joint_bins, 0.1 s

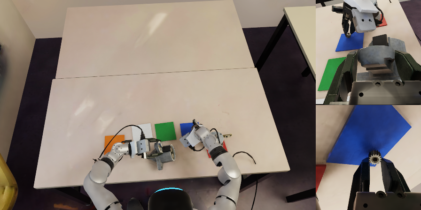R joints -64 -39 57 38 -37 -8 50, 421 -155 28, 50 3 -86, 70 57 43, 16. L joints -75 51 -109 26 -83 -42 -47, 313 21 103, 14 -95 -27, -98 -9 -20, 50. Camera -18 41 1085, 48 -2 -88, -5 -100 0

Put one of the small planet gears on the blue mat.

128 129 128 130 128 128 128 91 128 128 128 128 128 128 128 95
